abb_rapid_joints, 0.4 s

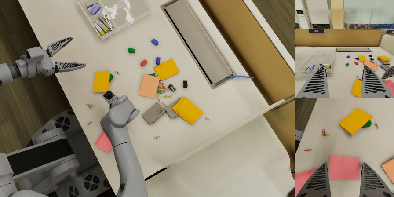R joints 17 -40 -90 -120 13 -61 57, 379 -6 20, -6 22 -97, 97 25 0, 111. L joints 128 -2 -8 -164 -6 18 -5, 341 258 200, 93 0 -36, 0 -100 0, 119. Camera 364 -300 1330, 12 21 -97, 88 -48 0
T_ROB_R: MoveAbsJ [16.6,-40.0,-89.6,-119.9,12.9,-60.9,56.5], vmax, fine, tool0;
T_ROB_R: g_MoveTo 111.4;
T_ROB_L: MoveAbsJ [127.8,-2.4,-8.3,-164.2,-5.8,17.7,-4.9], vmax, fine, tool0;
T_ROB_L: g_MoveTo 119.3;

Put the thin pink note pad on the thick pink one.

T_ROB_R: MoveAbsJ [16.2,-40.0,-89.8,-119.8,12.7,-60.6,56.1], vmax, fine, tool0;
T_ROB_R: g_MoveTo 105.0;
T_ROB_L: g_MoveTo 119.1;
